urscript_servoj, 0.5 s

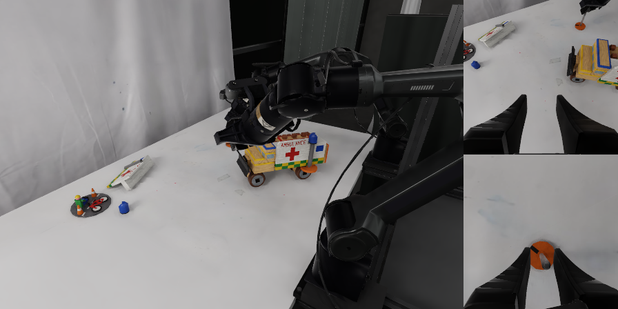R joints 23 130 -101 -16 40 31, 527 -126 87, 52 1 -86, 1 -100 -1, 26. L joints 24 53 -39 -43 58 67, 239 253 239, 63 -36 -68, -49 -87 1, 35. Camera -47 715 497, 50 -73 -47, -83 -56 0
servoj([0.4044, 2.2664, -1.7668, -0.2746, 0.6997, 0.5428]) # right
rq_move(189) # right
servoj([0.4123, 0.9267, -0.6884, -0.7579, 1.0163, 1.1610]) # left
rq_move(165) # left

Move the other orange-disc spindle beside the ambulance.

servoj([0.3986, 2.3099, -1.7507, -0.2849, 0.6558, 0.5536]) # right
rq_move(187) # right
rq_move(163) # left
